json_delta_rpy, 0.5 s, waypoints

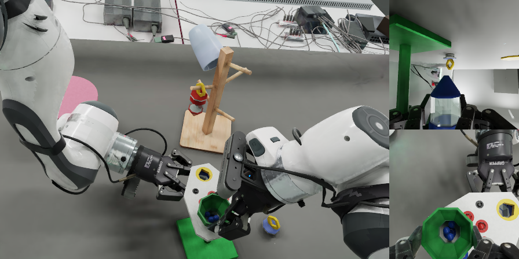R 154 32 203, 14 40 -91, 94 -33 -1, 68. L 266 39 114, -32 -92 -24, 95 -32 -3, 41. Camera -116 197 787, 63 -19 -75, -13 -98 14

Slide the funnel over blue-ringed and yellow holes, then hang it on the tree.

{"right": {"position": {"x": 2.0, "y": -19.2, "z": 2.0}, "rotation": {"roll": 0.0, "pitch": 0.0, "yaw": 0.2}, "grip": 0.33}, "left": {"position": {"x": -0.1, "y": 0.0, "z": -0.1}, "grip": 0.01}}
